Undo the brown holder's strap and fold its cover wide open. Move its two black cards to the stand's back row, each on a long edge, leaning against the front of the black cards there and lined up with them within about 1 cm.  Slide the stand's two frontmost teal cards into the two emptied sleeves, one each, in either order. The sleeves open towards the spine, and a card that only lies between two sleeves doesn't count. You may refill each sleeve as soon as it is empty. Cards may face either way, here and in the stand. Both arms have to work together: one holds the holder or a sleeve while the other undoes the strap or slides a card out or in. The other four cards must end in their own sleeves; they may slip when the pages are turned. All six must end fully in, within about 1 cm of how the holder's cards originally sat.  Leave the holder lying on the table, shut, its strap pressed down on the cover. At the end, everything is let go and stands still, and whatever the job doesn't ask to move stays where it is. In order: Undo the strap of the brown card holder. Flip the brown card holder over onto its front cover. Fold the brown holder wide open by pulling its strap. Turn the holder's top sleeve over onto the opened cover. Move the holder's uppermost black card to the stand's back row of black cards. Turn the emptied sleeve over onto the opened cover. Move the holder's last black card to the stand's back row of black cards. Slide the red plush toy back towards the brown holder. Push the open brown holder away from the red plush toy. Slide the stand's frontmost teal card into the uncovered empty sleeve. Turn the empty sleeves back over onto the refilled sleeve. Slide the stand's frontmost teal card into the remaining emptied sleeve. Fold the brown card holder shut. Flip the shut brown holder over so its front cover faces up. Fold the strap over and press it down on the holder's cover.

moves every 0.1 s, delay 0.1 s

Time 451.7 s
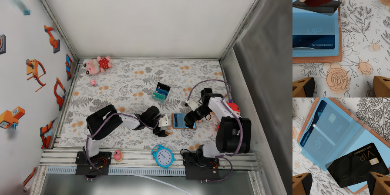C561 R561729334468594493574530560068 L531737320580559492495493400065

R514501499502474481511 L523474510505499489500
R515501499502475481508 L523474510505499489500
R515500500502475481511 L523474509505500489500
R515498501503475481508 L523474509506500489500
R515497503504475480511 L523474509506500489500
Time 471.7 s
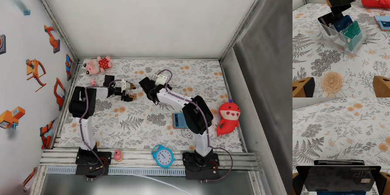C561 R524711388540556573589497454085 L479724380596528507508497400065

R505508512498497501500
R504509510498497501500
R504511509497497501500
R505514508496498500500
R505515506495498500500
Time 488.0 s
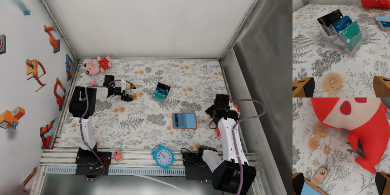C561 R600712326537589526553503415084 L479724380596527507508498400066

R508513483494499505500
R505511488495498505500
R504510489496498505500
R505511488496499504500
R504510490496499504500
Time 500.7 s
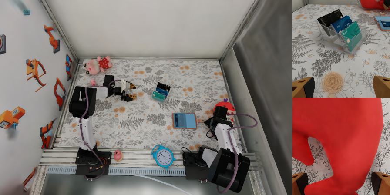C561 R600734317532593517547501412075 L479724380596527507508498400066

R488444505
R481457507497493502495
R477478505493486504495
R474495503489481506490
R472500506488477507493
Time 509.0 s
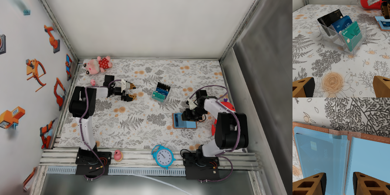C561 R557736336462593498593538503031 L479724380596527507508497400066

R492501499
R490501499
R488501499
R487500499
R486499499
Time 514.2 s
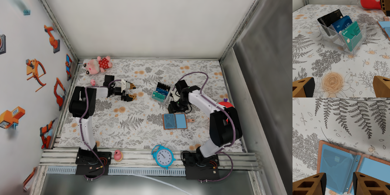C561 R537725346473596497593526526029 L479724380596527507508497400066

R489494511505476485500
R488495515506477485500
R490495519507478484500
R491495520507478483500
R491495520508478483500
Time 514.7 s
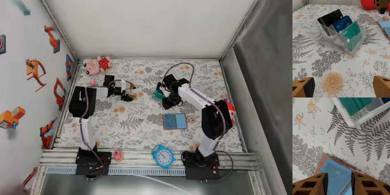C561 R528722356489599503585508553027 L479724380596527507508497400066

R491495520508478483500
R492495521508478483495
R492495523508478482495
R491495523508478482500
R491495523509477482500
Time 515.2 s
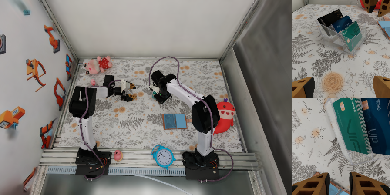C561 R518719367502599516567486573023 L479724380596527507508497400066

R492495522508478482500
R494495520507480483500
R498496517506484485500
R505502513503489488491
R510506511500493491491
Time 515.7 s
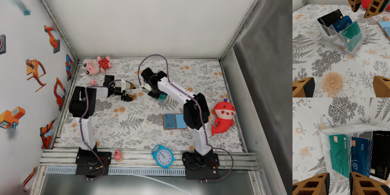C561 R512717376511595529547470583019 L479724380596527507508497400066

R511509511499496493495
R511509510499498495500
R511508509499499496500
R511506511500499496500
R512506513500500497500
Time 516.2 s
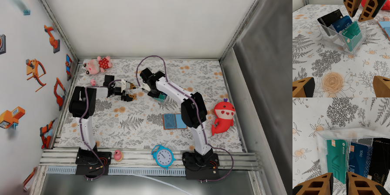C561 R512719377513595528543469585014 L479724380596527507508497400066

R512507513500500497500
R511505511
R509504509
R508502508
R508501507
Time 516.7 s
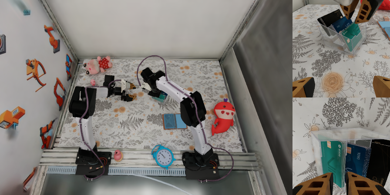C561 R513721379514595527542469585014 L479724380596527507508497400066

R508501507
R508501507
R508501507
R508502507
R507502506
R505501505
R503501503
R502501502
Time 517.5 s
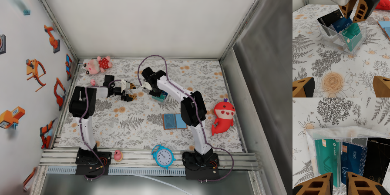C561 R515721380515595528542468585014 L479724380596527507508497400066

R502501502
R502501502
R502501502
R502501502
R502501502
R502502502
R502501501
R502500501
R502500501
R502500501
R502500501
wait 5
R500502499498500501500
R501504499496501502500
R501506499494501503500
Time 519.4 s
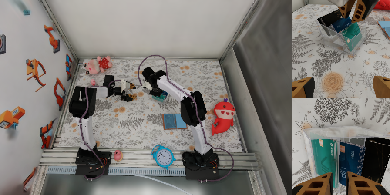C561 R516721381516595528542468585014 L479724380596527507508497400066

R501507497492501504500
R499506495492500504500
R498505491493500503500
R497504489493499502500
R497504489494499501500
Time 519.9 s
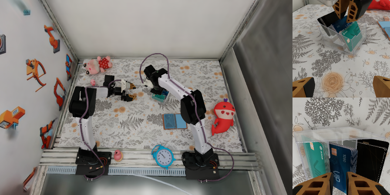C561 R517722384514595527545470584014 L479724380596527507508497400066

R497504490494499501500
R497504490494499501500
R497504489494499502500
R497503489494499502500
R497503489495499502500
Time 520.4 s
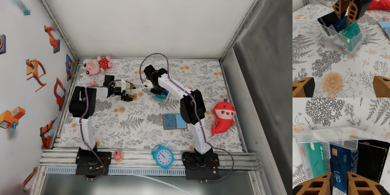C561 R517722383514595526545470584014 L479724380596527507508497400066

R497503489495499501500
R498503490495499501500
R498503489495499501500
R497503489494499502500
R497503489494499502500
R497503489495499502500
R497503489495499501500
R497503490495499501500
R497503489495499502500
R497503489495499502500
R497503489495499502500
R497503489495499502500
R497503489495499502500
R497503490495499502500
R497503490495499502500
R497503490495499501500
R497503490495499501500
R497503490495499502500
R497503489495499502500
R497503489495499502500
R497503489495499502500
R497503489495499502500
R497503489495499502500
R497503489495499502500
R497503490495499501500
R498503490495499501500
R499502492496499500500
R499502493497500500500
R499501494
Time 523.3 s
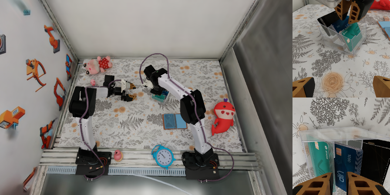C561 R516722382513596524545473585014 L479724380596527507508497400066

R499501495
R499502495
R499501495
R499501495
R499501495
R499501495
R499501495
R499501496
R499501497
R499501498
hold
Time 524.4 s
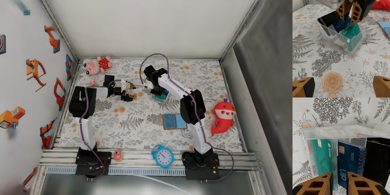C561 R516723381513597522544474586014 L479724380596527507508497400066

hold
R500503499499500500500
R500506498498500499500
R501509497
R501510497
R501508498
R501508498
R501508498
R500508498
R500508498
R500507499
R501507499
R501507499
R500507499
R500507499
R500507499
R500507499
R500507499
R500507499
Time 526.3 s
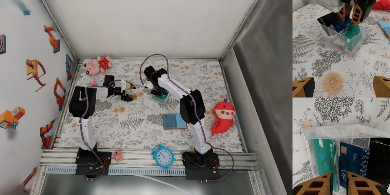C561 R517724381514597521544475586014 L479724380596527507508497400066

R501506499
R501506499
R500505499
R500505500
R500504500
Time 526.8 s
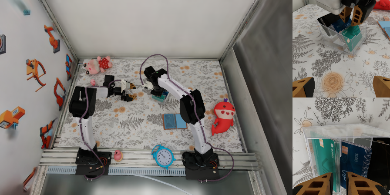C561 R517724381514597520544475586014 L479724380596527507508497400066

R500504500
R499504500
R499504500
R500504500
R500504500
R500504500
R499504500
R499504500
R500507500499500499500
R501509500
R500508500
R500505501
R500503501
R500503501
R499503501
R499503501
R500503501
R500503501
R500503501
R499503501
R499503501
R499503500
R500503501
R500504501499500499500
R500506500
R500505500
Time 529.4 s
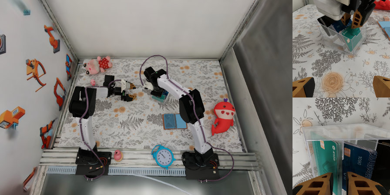C561 R517727380515597519544476587014 L479724380596527507508497400066

R499502501
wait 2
R502499503
R503498504501501500500
R503497505
R502496506502501501500
R502494507
R502493509502501502500
R502493509502501502500
R502493508502501501500
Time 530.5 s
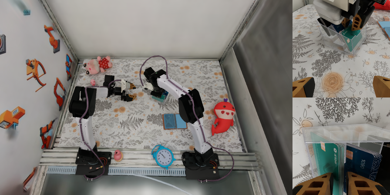C561 R517727381515597518545477587014 L479724380596527507508497400066

R502495507
R501495506
R502496505
R502496505
R502496505
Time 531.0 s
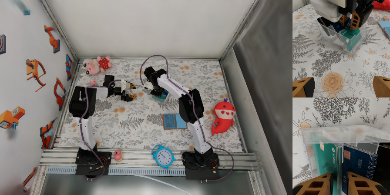C561 R517727381514597518545477586014 L479724380596527507508497400066

R502496505
R502496505
R502496505
R502496504
R503497503
R503499502
R502499501
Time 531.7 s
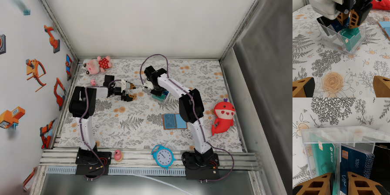C561 R517726382514597519545477586014 L479724380596527507508497400066

R502499501
R502499501
R502499501
R502499501
R502499501
R502499501
R502499501
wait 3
R500501499500500500500
R498502498498500501500
R498502498
R498502498
R498502497
R498502497
R498502497
R498502497
R498502497
R498502498
R499502498
R499502498
R499502498
R499502498
R499502498
R498500498
R498497498499500502500
R498497498
R498497499
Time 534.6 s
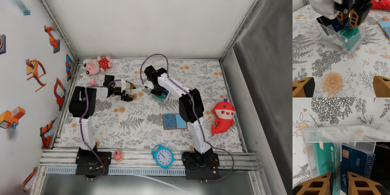C561 R517726382513598518546478586014 L479724380596527507508497400066

R498497499
R498497499
R498497499
R498497500
R499497500
R499497500
R499497500
R499497500
R499497500
R499497500
R499497500
R500499500
R500502500500500499500
R500502500
R501502500
R500502500
R500502500
R500502500
R500502500
R500502500
R500502500
R500502500
R500502500
R500502500
R500502500
hold
R500503500
R500504500
R500504500
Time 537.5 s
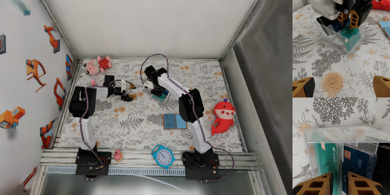C561 R517727382513598517546479586014 L479724380596527507508497400066

R500503500
R500503500
R500503500
R500503500
R500503500
R500503500
R500503500
R500503500
R500503500
R500503500
R500503500
R500503500
R502500501
R504497502
R504494504501501500500
R504493506
R504491507
R504489508502502501500
